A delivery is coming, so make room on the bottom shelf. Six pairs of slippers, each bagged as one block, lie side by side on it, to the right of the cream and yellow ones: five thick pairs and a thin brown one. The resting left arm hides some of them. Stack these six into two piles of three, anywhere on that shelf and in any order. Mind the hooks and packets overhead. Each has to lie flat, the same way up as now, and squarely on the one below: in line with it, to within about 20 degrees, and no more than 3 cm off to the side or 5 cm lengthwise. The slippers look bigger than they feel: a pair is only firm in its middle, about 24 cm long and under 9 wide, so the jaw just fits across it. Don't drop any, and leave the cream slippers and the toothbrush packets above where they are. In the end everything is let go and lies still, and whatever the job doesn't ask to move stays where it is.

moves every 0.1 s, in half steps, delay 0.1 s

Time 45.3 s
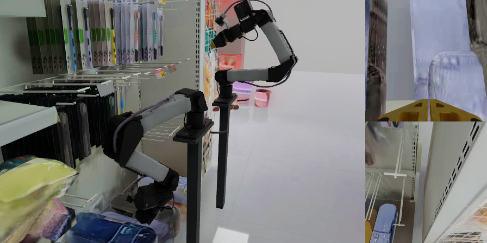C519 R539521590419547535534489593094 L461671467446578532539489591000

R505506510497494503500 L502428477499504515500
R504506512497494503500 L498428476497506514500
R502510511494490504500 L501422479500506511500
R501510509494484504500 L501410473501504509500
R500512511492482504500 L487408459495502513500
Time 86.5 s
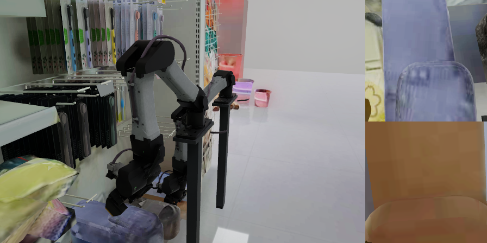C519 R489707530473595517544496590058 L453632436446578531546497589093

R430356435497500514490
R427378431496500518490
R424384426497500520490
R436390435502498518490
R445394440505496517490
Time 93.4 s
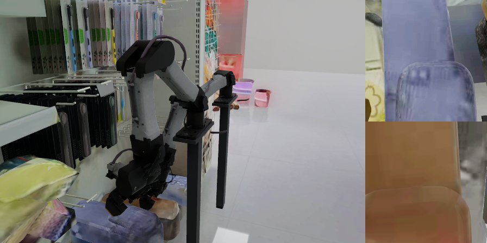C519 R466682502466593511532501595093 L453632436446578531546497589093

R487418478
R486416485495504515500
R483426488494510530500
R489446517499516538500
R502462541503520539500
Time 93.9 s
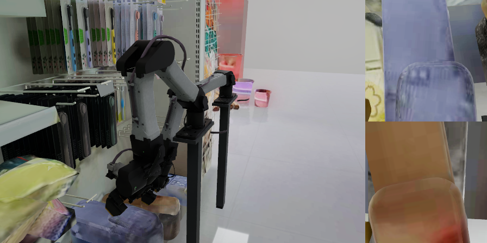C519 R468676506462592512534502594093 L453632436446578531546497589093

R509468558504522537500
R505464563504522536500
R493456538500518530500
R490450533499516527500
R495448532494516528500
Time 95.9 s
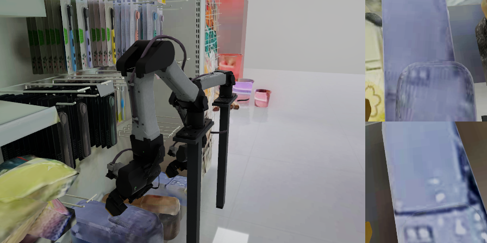C519 R491673555443576532557509582093 L453632436446578531546497589093

R495494520495506502500
R495504509
R496512505
R499518508
R496516505498502499500
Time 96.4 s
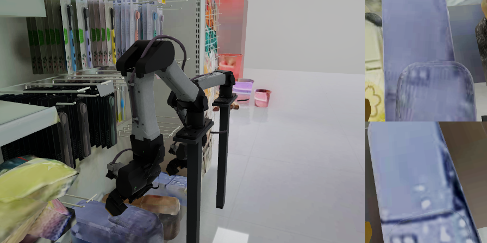C519 R492674559443576533559510580093 L453632436446578531546497589093

R493514502
R492514499
R495510502
R495504502
R496500501
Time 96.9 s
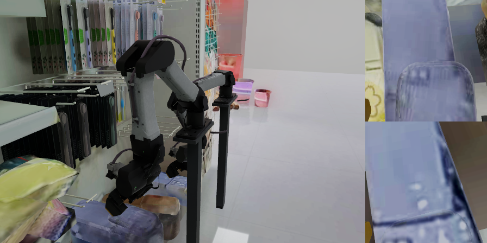C519 R492677560444576533560510580093 L453632436446578531546497589093

R494498500
R494498500
R496498501
R496498499
R496498499
R497498497
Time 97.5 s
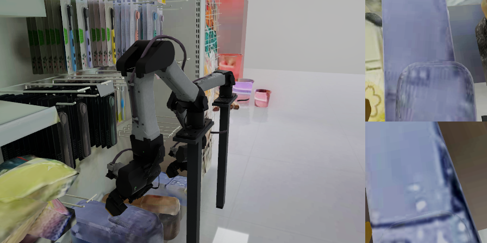C519 R491678560444576533560510579093 L453632436446578531546497589093

R496498499
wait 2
R499498497
hold
R497510497
R497524497497502501500
R500534500
R510542508
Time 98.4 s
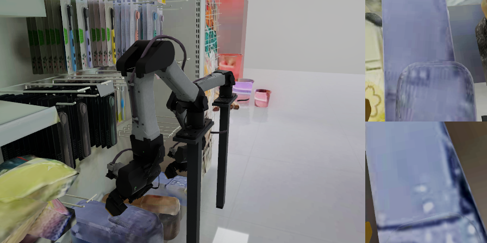C519 R490679559443576532560512579093 L453632436446578531546497589093

R513540511
R511536510
R506526506500502500500
R503520503
R497514497497500501500
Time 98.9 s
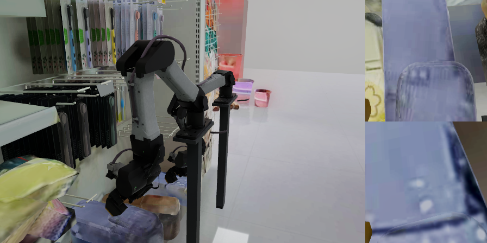C519 R490685559443576531560513579093 L453632436446578531546497589093

R489508490497500503500
R488508487495502502500
R481506481494502504500
R485506484499494502500
R493508491507488498500
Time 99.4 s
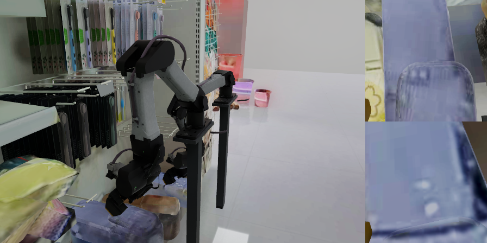C519 R487686556441575529560516579093 L453632436446578531546497589093

R501514498518478492500
R502522501523470489500
R507530505528466487500
R513536511529466485500
R518542515521476488500
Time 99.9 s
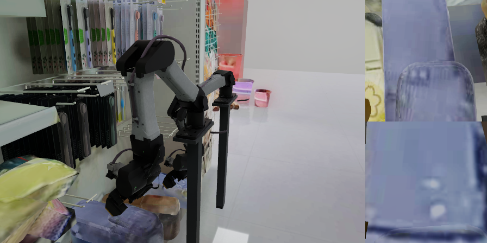C519 R486689555440575528548506587093 L453632436446578531546497589093

R519546518513486492500
R514534514508492496460
R511518510505496498460
R511510510506498496460
R511510510506498496460
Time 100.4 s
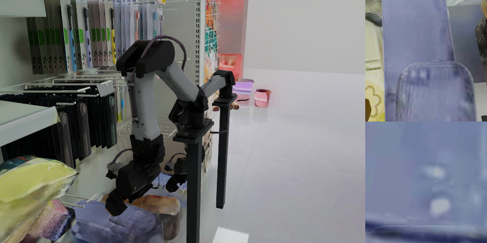C519 R487693556439575528542500591081 L453632436446578531546497589093

R509492510505498498460
R510476508505498498460
R501454496507500498460
R489432483508504501490
R465422456506508506490
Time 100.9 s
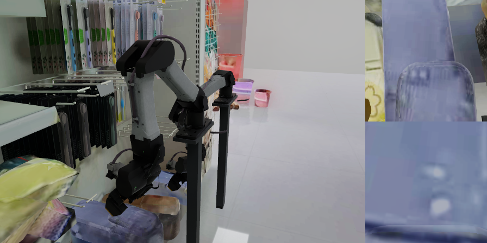C519 R490692559443576531541494591079 L453632436446578531546497589093

R443418433505514515490
R433418421505514521490
R428420421507516528490
R423418424508516531490
R421414425508516531490
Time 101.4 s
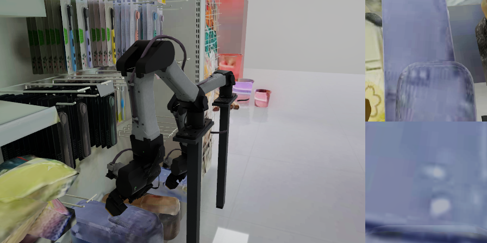C519 R487684553450576541545482588079 L453632436446578531546497589093

R419408424509516533490
R414404418509514535490
R412398413509510535490
R412394413509508535490
R416394419509506533490
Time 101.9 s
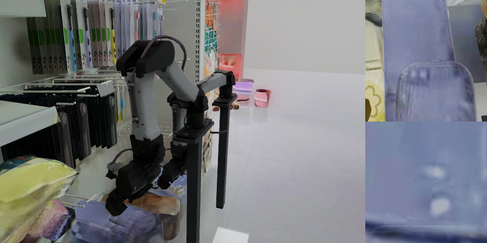C519 R480676545453570554551472581079 L453632436446578531546497589093

R421396423512504532490
R422392421513500530490
R421392417511496529490
R430402422508494526490
R440412430506492524490
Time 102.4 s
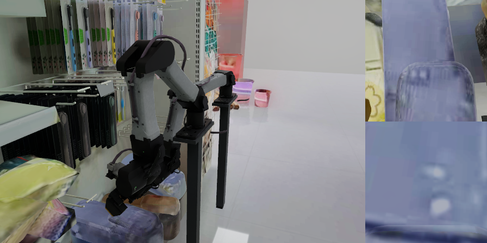C519 R469664534452563561554467577079 L453632436446578531546497589093

R452426438505490523490
R459436443503490520490
R459430436500488519490
R454422426495488520490
R459428426491488518490
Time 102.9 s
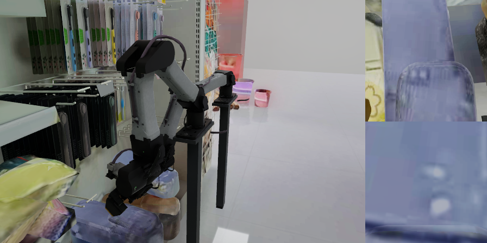C519 R462656525449563559553470579079 L453632436446578531546497589093

R456428421487486519490
R461434420486486516490
R461434414482486515490
R461430407479486516490
R455426399473486516490
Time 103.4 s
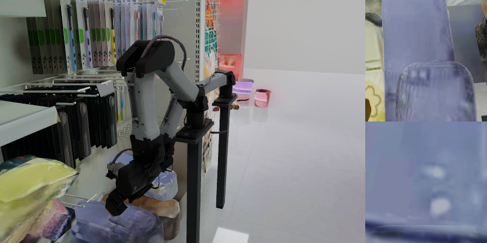C519 R460657519446566553548473583079 L453632436446578531546497589093

R457422395469484516490
R456420393467484516490
R464418400468484512490
R473426410471484509490
R487448436481486506490
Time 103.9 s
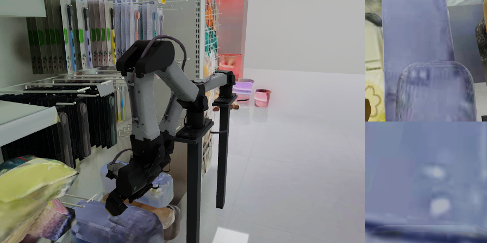C519 R456656508442573537543489590079 L453632436446578531546497589093

R492464457490490505490
R496472469495494507490
R492470469497496509490
R492474474499498510490
R494478476499498510490
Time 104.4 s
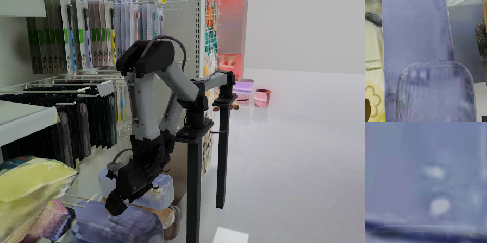C519 R456657504443577528538495592079 L453632436446578531546497589093

R495484479499498510490
R494488481499498510490
R498494482501498509490
R499494485501498509490
R497488484501498509490
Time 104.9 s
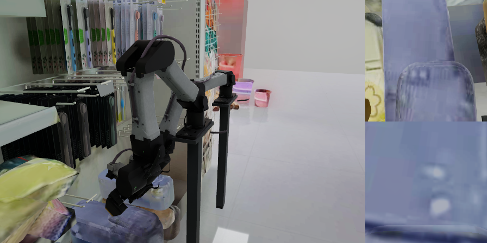C519 R456658503443577527538496593079 L453632436446578531546497589093

R497486484501498509490
R497486484501498509490
R497486484501498509490
R497486484501498509490
R498488487502500507490
R495488490502500507490
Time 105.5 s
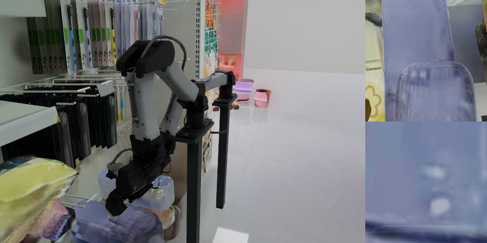C519 R456658502442577526537496593079 L453632436446578531546497589093

R491486495502502507490
R491488501501502504490
R493490502
R495494502
R496494501
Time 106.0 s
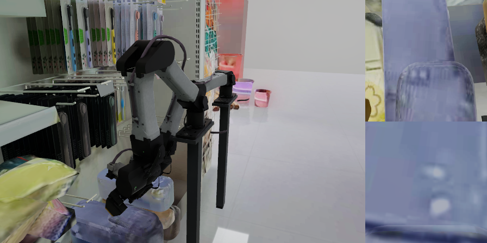C519 R456657501440575526536496593079 L453632436446578531546497589093

R497496501
R497496501
R497496501
R498496499
R498496499
R499496497
R501496498
R499496497
hold
R501496498
R490474486497500503490 L501500503503500499460
R480454474492500506490 L501500503503500499460
R480440480497504509490 L502502505504498499460
R478426486500506511490 L502504507504496499460
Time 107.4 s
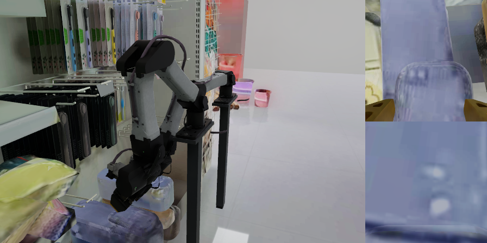C519 R456657501440575527536496593079 L453632436446578531546497588049

R483434511511512510490 L503506514506496500460
R490450533519518511490 L507508522511494500477
R496462545524518515490 L509512529513492498495
R496468547524518517490 L514514537516490497500
R502484560526518516490 L523526561527484495500
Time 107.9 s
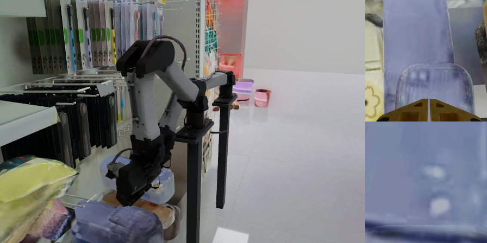C519 R457649508442570541542483589079 L453632436445577531545496589000

R510498572526520516490 L532538584538478495500
R508510556519514513490 L530534577536480494500
R515528559514512509490 L530534581541478493500
R523542568513510505490 L527536580540474495500
R523540566514508503490 L524530570536478494500
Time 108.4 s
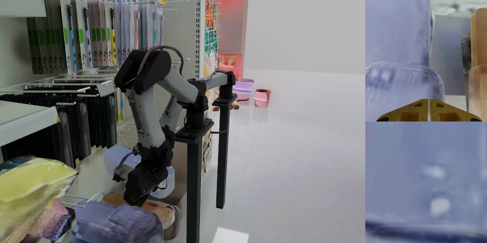C519 R459646515442562553550476583079 L456637445441573535534484592000

R525540573515508501490 L529538578541478491500
R522536574515508501490 L523546572541476493500
R522530569515506501490 L523544566536478494500
R512520551510506501490 L521550565537478492500
R504510531508504503490 L514556556534480493500
